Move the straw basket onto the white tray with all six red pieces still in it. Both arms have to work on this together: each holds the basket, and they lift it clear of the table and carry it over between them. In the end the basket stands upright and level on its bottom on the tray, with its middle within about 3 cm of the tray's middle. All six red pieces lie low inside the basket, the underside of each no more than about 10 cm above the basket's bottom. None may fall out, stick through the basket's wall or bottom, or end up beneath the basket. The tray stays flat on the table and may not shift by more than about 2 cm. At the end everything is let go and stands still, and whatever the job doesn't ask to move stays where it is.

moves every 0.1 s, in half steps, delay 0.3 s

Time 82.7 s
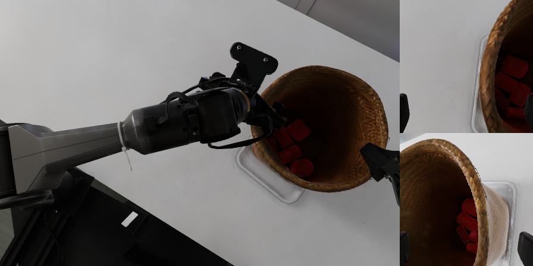C578 R580625259489575565575549456099 L526634293537584539584487447100

R527474494505496476500 L523438480500504477500
R522480494504496479500 L521444484500504479500
R516488495504496484500 L515462489501502486500
R512494497503498489500 L509482495500500493500
R507498500 L503496498
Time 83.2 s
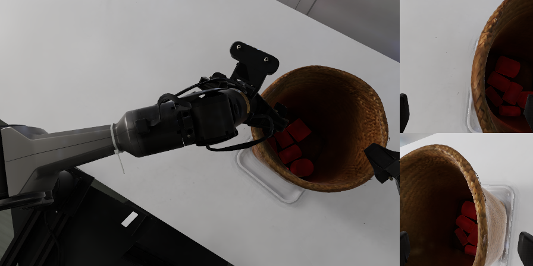C578 R582623259492574566578546458099 L528629291543582538582483445100

hold
hold
hold
hold
hold
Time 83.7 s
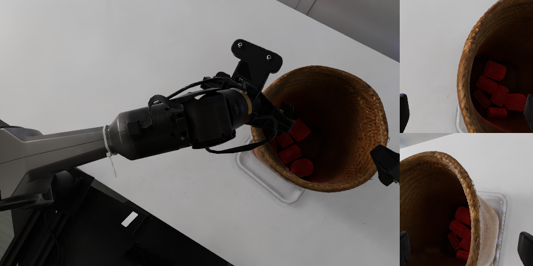C578 R584622258495574568581542460099 L529626290546580538581480445100

hold
hold
hold
hold
hold
